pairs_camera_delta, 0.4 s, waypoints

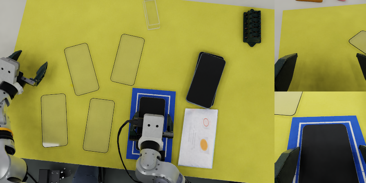R 43 68 953, 10 -69 72, 99 10 -4, 79. L -295 -90 971, 41 -76 50, 91 40 -13, 80. Camera 976, 0 -20 -98

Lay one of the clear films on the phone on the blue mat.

R: position x=+28 y=+17 z=-15 rotation rx=-1.9 ry=-3.0 rz=-15.1 grip=-42 | L: position x=+20 y=+0 z=+3 rotation rx=-1.7 ry=-2.2 rz=-6.3
